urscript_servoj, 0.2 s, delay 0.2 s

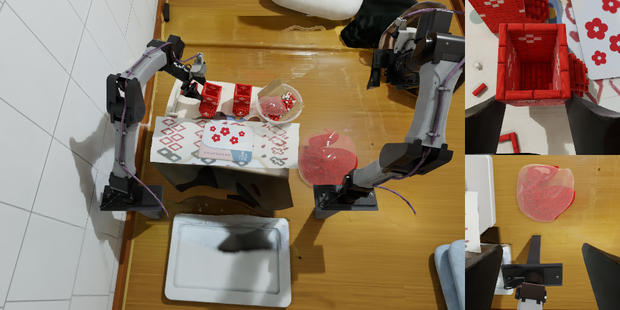R joints -12 85 110 -88 -6 -9, 271 -445 304, 46 1 -89, -1 -100 -2, 87. L joints -18 134 117 -69 56 85, 404 140 96, -22 -80 -55, -96 27 0, 63. Camera -240 6 991, 38 2 -92, 0 -100 -2
servoj([-0.2086, 1.4864, 1.9261, -1.5353, -0.1019, -0.1648]) # right
rq_move(0) # right
servoj([-0.3195, 2.3324, 2.0356, -1.2030, 0.9805, 1.4849]) # left
rq_move(71) # left

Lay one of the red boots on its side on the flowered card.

servoj([-0.4867, 2.1865, 1.9820, -1.1846, 0.7307, 1.5970]) # left
rq_move(124) # left
